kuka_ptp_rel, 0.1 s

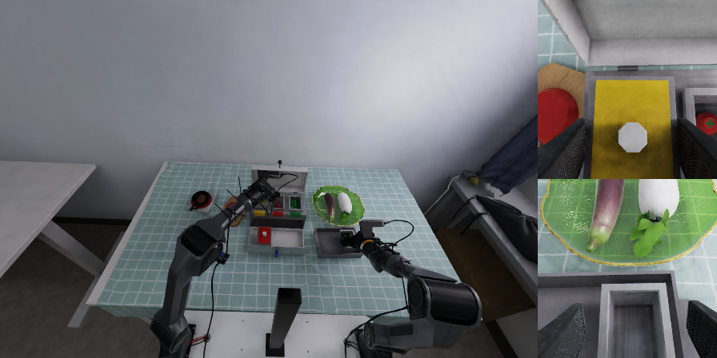R joints -8 86 -27 -28 -16 21, 349 -309 90, 75 3 -66, 5 -100 0, 71. L joints -33 118 -105 24 56 -41, 478 68 163, 56 5 -83, -1 -100 -7, 60. Camera -110 38 865, 70 0 -71, 2 -100 2

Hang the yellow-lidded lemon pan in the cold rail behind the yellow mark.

R: GRIP(70.8)
L: PTP_REL {A1 0.12, A2 -0.41, A3 1.20, A4 0.37, A5 -1.15, A6 -0.66}
L: GRIP(53.0)
